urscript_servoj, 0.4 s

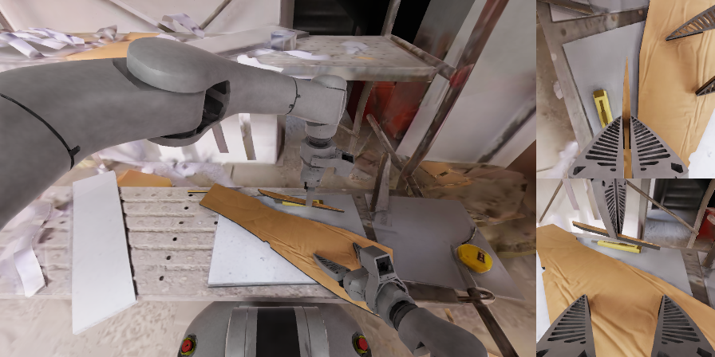R joints -108 -9 3 -143 1 -29 11, 348 -182 26, 79 21 -57, 26 -97 0, 119. L joints -40 -8 109 -61 -32 48 -62, 496 -117 80, 0 -3 -100, -96 26 0, 9. Base. Camera 50 23 630, 71 -1 -70, -1 -100 0
servoj([-1.8880, -0.1530, 0.0474, -2.4889, 0.0133, -0.4985, 0.1914]) # right
rq_move(3) # right
servoj([-0.6898, -0.1381, 1.9050, -1.0567, -0.5528, 0.8387, -1.0826]) # left
rq_move(236) # left
set_base([0.000, 0.000, 0.0000])

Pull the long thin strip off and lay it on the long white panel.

servoj([-0.6967, -0.1035, 1.9024, -1.1148, -0.5623, 0.8473, -1.0689]) # left
rq_move(245) # left
set_base([0.000, 0.000, 0.0001])
